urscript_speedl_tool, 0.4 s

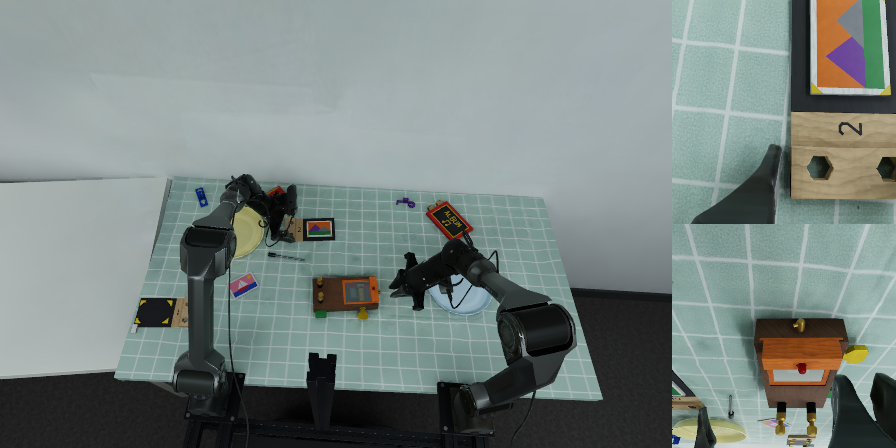R 177 929 379, -50 87 -3, 5 0 -100, 16. L -107 1002 613, 50 86 2, 4 -1 -100, 90. Camera 1025, 2 85 53, 100 -3 0

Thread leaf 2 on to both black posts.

speedl(in_tool([0.000, 0.000, 0.000, 0.00, 0.00, 0.00]), a=5) # right
rq_move(215) # right
speedl(in_tool([0.000, 0.002, 0.008, 0.00, 0.00, 0.00]), a=5) # left
rq_move(23) # left
